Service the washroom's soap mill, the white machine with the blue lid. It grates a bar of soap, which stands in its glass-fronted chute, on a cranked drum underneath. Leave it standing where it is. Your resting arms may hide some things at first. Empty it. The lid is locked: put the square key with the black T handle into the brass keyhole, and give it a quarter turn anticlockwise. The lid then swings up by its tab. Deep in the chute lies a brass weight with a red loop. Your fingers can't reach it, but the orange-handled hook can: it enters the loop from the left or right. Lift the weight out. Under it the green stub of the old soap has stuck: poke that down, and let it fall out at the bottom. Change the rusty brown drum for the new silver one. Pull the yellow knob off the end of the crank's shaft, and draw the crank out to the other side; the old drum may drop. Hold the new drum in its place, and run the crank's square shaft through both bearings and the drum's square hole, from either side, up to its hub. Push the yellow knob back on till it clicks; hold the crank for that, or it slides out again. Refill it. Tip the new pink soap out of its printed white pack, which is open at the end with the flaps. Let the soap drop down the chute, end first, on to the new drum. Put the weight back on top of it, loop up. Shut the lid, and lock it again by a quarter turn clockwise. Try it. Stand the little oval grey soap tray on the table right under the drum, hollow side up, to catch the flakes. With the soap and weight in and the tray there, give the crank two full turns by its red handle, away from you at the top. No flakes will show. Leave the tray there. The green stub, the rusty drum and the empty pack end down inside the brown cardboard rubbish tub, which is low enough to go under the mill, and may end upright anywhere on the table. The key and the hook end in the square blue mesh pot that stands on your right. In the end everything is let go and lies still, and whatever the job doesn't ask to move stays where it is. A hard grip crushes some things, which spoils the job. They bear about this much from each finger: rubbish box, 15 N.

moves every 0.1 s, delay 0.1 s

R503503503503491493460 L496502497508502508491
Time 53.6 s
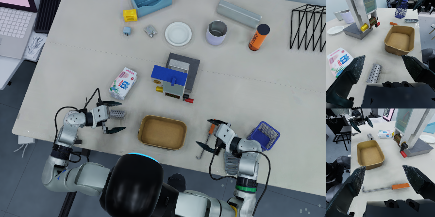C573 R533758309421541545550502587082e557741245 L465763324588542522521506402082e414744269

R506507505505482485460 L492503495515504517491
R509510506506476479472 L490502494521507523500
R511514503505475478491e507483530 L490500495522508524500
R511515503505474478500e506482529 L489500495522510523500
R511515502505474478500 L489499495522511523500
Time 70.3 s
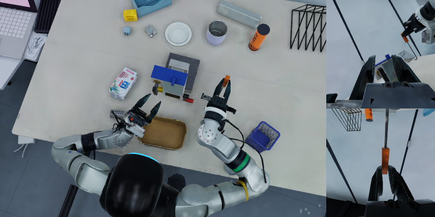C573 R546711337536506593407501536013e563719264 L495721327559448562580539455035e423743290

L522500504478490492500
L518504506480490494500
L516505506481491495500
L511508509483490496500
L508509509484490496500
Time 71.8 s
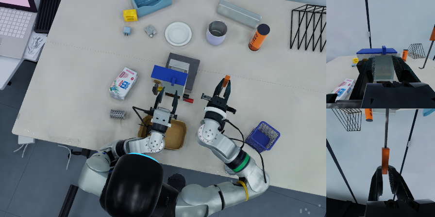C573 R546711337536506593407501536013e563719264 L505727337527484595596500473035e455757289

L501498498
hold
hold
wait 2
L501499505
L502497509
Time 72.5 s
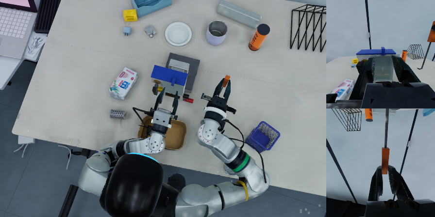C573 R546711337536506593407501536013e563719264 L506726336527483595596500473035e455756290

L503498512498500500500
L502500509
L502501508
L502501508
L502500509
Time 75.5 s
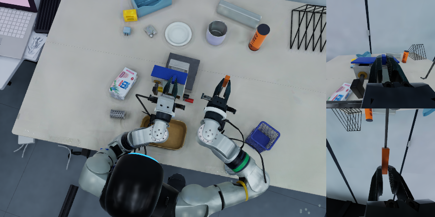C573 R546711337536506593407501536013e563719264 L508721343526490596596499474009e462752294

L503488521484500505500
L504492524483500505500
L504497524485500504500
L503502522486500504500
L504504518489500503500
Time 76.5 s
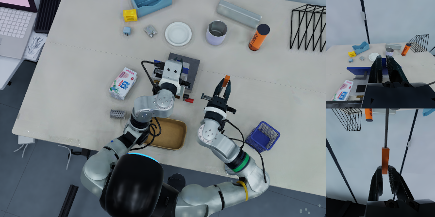C573 R546711337536506593407501536013e563719264 L512714357528526593596497472009e478732303

L501508508494500503500
L501508509494500503500
L500507507496500503500
L499506504497500502500
L499505502
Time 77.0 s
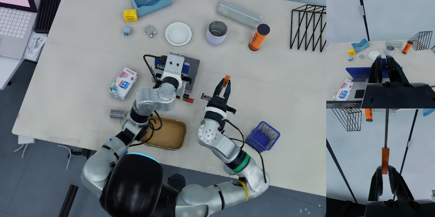C573 R546711337536506593407501536013e563719264 L513715360527532591596498472009e477729305

L499505501
L499505501
L499505501
L499505501
L499504501
L499504501
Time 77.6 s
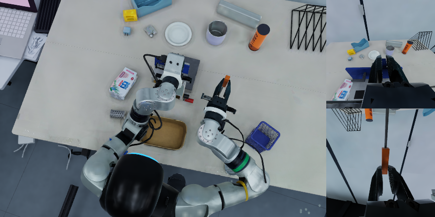C573 R546711337536506593407501536013e563719264 L513715360527532591596497472009e477729306

L499503500
L499503500
L499503500
L499503501
L499503501
L499503500
L499503500
L499503500
L499503500500499501521
L499503500500500501521
L501503499499501501513
L505503497
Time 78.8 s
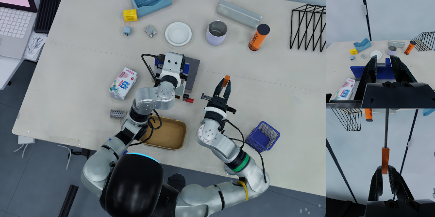C573 R546711337536506593407501536013e563719264 L511716362524532592597498476027e476729306

L505503497
L504502498
L504502498
L501490486503502498505
L498479474506502496505
L496472481513502490500
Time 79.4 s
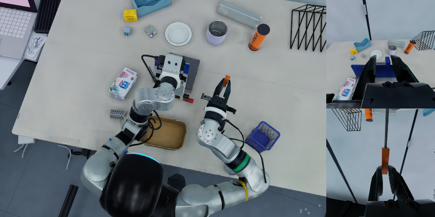C573 R546711337536506593407501536013e563718265 L511715359525533591597499474032e476730305

L494467496519501484500
R484485507499499496490 L489469500524501480500
R468469514498498493490 L488469494528504478500
R455466516496491495490 L477476482529506477500
R454475514495487499490 L469481473530507476500
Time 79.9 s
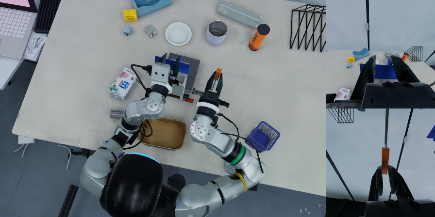C573 R537701340531502595405504530013e560715273 L505710357530504595595486471033e467741302

R457482512496487502490 L463490463526508478500
R459484511498489503490 L459495458524507480500
R464488510498491503490 L460503457519507484500
R466488510499492502490 L462508458516507486500
R477493507499494502490 L467514462511507489500
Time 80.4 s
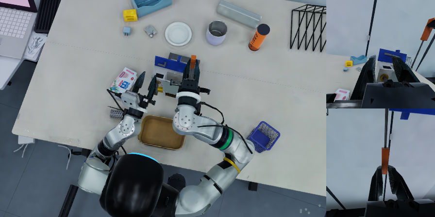C573 R518692345514505599401502513013e551708284 L488719344535474590587474458033e443758282

R491498504e496491502 L470518466508507491500
Re501492498 L478520474505507493500
L483521481503505495500
R498501500 L490508489503503496500
R498499500 L495497494504501497500
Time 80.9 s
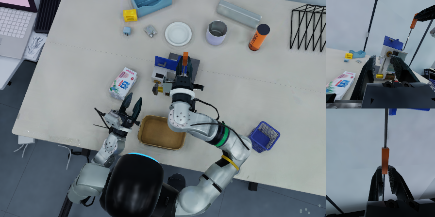C573 R515691346510506599401500510013e549705285 L477734333541470586581468451033e431758259

L498491497504501498500
L498492498503500498500
L498492498503500498500
L498492498503500498500
L498493498503500498500
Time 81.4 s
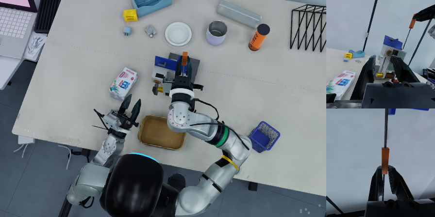C573 R514691346510506599401501510013e549705285 L477734332542469585580467449033e430757258

L499495498
L499497499
hold
hold
hold
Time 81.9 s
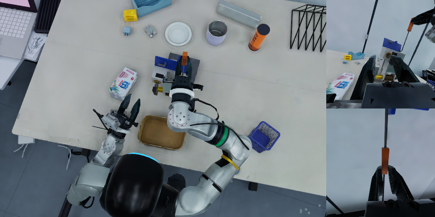C573 R514691346510506599401501510013e549705285 L477733332541466585579467448033e430757258

hold
R501502499502502500490
R502503498504503501490
R502517498504502501490
R501531499
R500529499
R499528498
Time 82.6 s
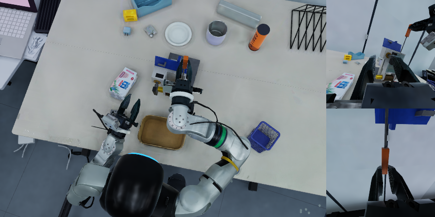C573 R515699346513504599401499513013e550711285 L477733332541466585579467448033e430757257

R499532499
R499528499
R498516498
R498510498
R494507499
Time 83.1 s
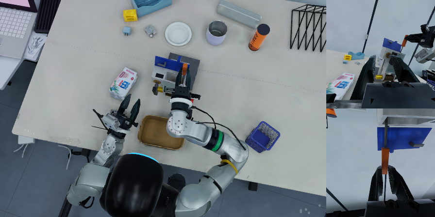C573 R516710346513504599401499514013e551719284 L477733332541466585579467448033e430757257

R490502500
R489500500
R491499500
R495499500
hold
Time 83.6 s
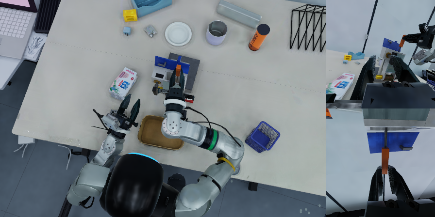C573 R511711346511503599401498511012e548721286 L477733332541466585579467448033e430757257

R500491499
R500482499
R500469499e500473503
R502459499
R502454499
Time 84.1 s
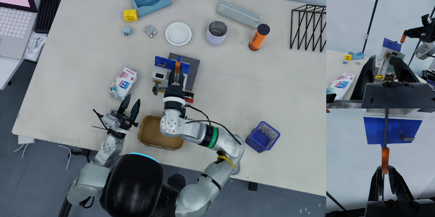C573 R510704346512502599401500512012e547715287 L477733332541466585579467448033e430757257

R502456499
R503455499
R503454500
R503471500
R504488501
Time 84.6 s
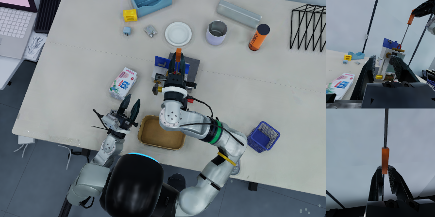C573 R510684346512502599401500512012e545700287 L477733332541466585579467448033e430757257

R502499500
R502497500
R502497500
R502497499
R501497499
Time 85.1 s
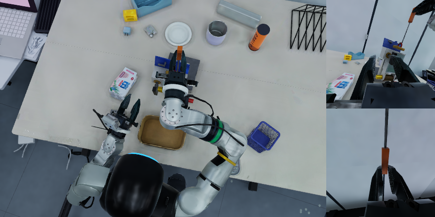C573 R510682346512503599401500512012e545699287 L477733332541466585579467448033e430757257

R501498499
hold
hold
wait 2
R521495497496502497490 L503507507489499493500
R541490493491504495490 L506514513479499486500
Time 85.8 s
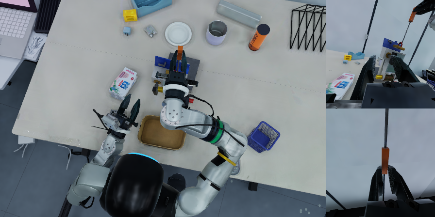C573 R511682346512503599401500512012e546698286 L476733332540467585579466449033e431757258

R555495496488506494490 L508518517473500482500
R554505501486504495490 L507519517471501481500
R551519509489503496490 L505519516471501481500
R548527513491503496490 L503518515471502480500
R543537517495502497490 L503518514471503481500
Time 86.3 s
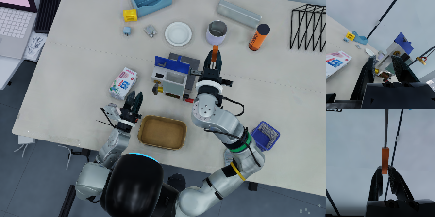C573 R535682345521515597402510520012e554696276 L478740340533493594565429472033e437760262

R539542518498501497490 L504517514471503480500
R532547517501500499490 L507518512471504480500
R525544515504498499490 L508522511471504480500
R520545512506496501490 L512525508471505481500
R519545509508495502490 L516526506471505480500
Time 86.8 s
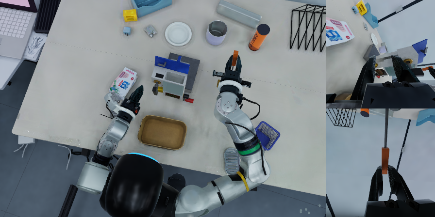C573 R553704352523520595403511522012e561707270 L480749346539523589539408507033e442761270

R515543504509494503490 L521527504473506481500
R513539501511493503490 L524528502475506482500
R510532497511492504490 L525527500479506485500
R510528494511493504490 L526525498482506487500
R509523492510494504490 L518515499489504492500
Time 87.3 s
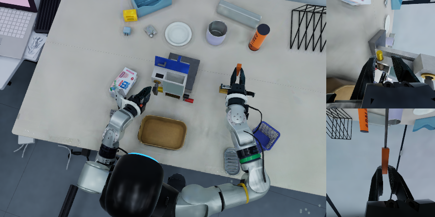C573 R560727353514512598401504514012e564720262 L489761347554542573516410541033e448762275

R508522491509494504490 L510505499496502496500e514500500
R504521494507495503490 L505498500e514500498
R502522497505497502490e498508501 L503497500
R500518499503499501490e498503504 L501498501
R500516498 L504497500
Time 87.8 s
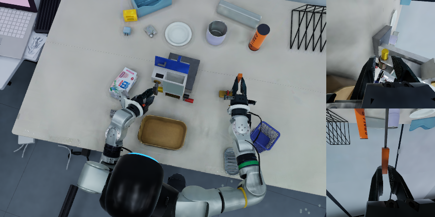C573 R563739350508504600400500508012e563727259 L491764346557544569511412547033e452762274

R501513498 L504497500e512499500
R500513499 L503498500e511500499
R505513498
R509509497 L498501501
R513506497e501494501
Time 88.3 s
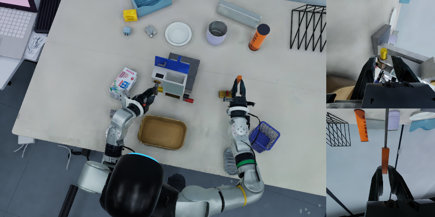C573 R564743350508502600400499508012e562728260 L492764347558544569512412546033e454762274

R514505497e502493502
R511506497
R505507497
R502504498
R501503498
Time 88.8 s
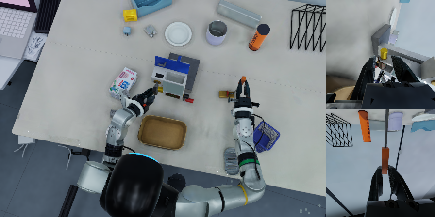C573 R568743350507503600400499508012e563727261 L492764347558544569513412546033e454762274

R502503499
R502502499
R501502499
R500502499
R501502499
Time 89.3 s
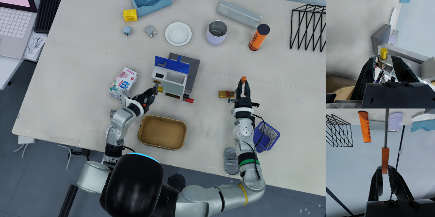C573 R568743350508503600400499508012e563727261 L492764347558544569512412546033e455762274

R500502499
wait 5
L504502503500501500500
L508504507
L509504508
L505504505
L504503504500501500500
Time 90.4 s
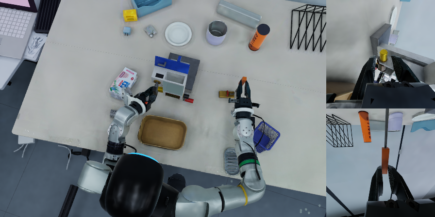C573 R568743350508503600400498508012e563727261 L494765349558544568513412546033e456761276

L505502505
L506502505
L506503505500501500500
L506503505
L504502504
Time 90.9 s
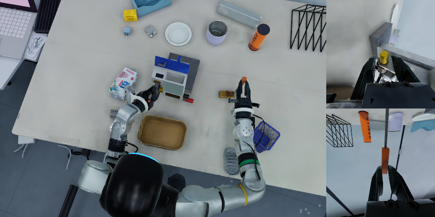C573 R568743350508503600400498508012e563727261 L497766351559544567513412546033e456761278

L502501502500500500473
L501499501500500500473
L500499500500500500486
L500500500500500500487
L500500500500500500487
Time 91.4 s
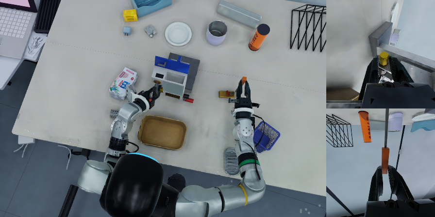C573 R568743350508503600400498508012e563726260 L497766351560544567513412546020e457761279

L500500500500500500487
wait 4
R500492500 L495500501
R500483500 L491500503
R500476501 L487500503
R500468502 L485500504
R482458508503503499490 L482501506e503499501
R465453512502506498490 L478501507e504499501
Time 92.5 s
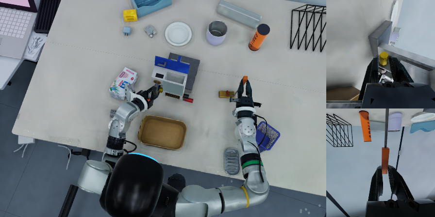C573 R568740349507507599400499507012e564723259 L497766351562543565514412545020e455761280

R451449511500507497490 L487501504
R450448507499508497490 L495500501
R451445502499507498490
R454444498499506498490
R459442492499506498490
